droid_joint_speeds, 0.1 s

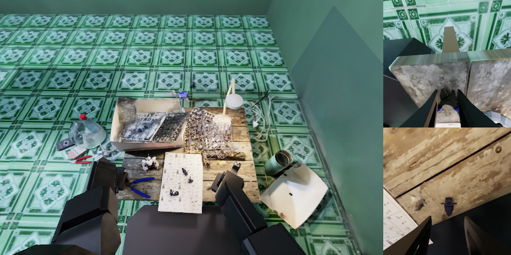R joints 4 -4 21 -69 -22 -47 54, 347 -106 56, 1 0 -100, -51 -86 0, 44. L joints 11 -5 23 45 44 47 -51, 380 315 18, -3 -24 -97, 100 -10 -1, 26. Torso joints 160. Base. Camera 219 25 798, 50 0 -86, 0 -100 0

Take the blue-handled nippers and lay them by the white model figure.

[0.00, 0.00, 0.00, 0.02, 0.00, 0.00, 0.00, 0.55, 0.00, 0.00, 0.00, 0.00, 0.00, 0.00, 0.00, 1.00, 0.000, 0.000, 0.000, 0.00]
